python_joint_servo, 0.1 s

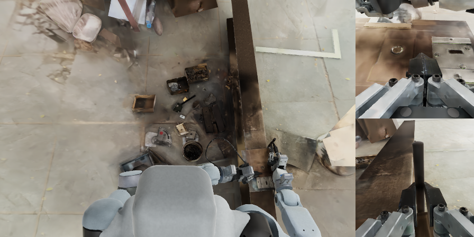R joints -97 39 27 87 50 28 -1, 431 -478 37, 98 1 -22, 1 -100 1, 11. L joints 33 -91 55 -71 -27 10 5, 283 -408 11, 13 -91 -40, -99 -14 0, 0. Camera -41 -15 1315, 43 2 -90, 1 -100 -1
right.servo_j([-1.701, 0.688, 0.472, 1.519, 0.873, 0.490, -0.020])
right.gripper.move(0.011)
left.servo_j([0.572, -1.586, 0.952, -1.243, -0.476, 0.182, 0.093])
left.gripper.move(0.000)

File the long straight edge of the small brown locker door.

right.servo_j([-1.701, 0.718, 0.482, 1.506, 0.851, 0.491, -0.036])
right.gripper.move(0.000)
left.servo_j([0.559, -1.582, 0.969, -1.242, -0.497, 0.203, 0.085])
